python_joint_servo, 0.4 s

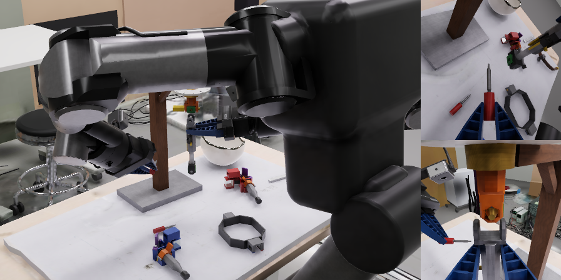R joints -5 -41 40 -120 19 11 -45, 387 -2 239, 72 67 -15, 68 -73 0, 22. L joints -67 73 -92 -92 -14 -33 -25, 384 132 179, 17 -77 -61, -64 -56 53, 12. Camera -554 884 768, 65 -65 -40, -71 -70 0
right.servo_j([-0.088, -0.712, 0.696, -2.094, 0.328, 0.184, -0.791])
right.gripper.move(0.022)
left.servo_j([-1.164, 1.276, -1.608, -1.603, -0.240, -0.572, -0.436])
left.gripper.move(0.012)

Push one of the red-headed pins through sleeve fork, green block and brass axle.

right.gripper.move(0.000)
left.servo_j([-1.243, 1.355, -1.569, -1.775, 0.020, -0.763, -0.705])
left.gripper.move(0.000)
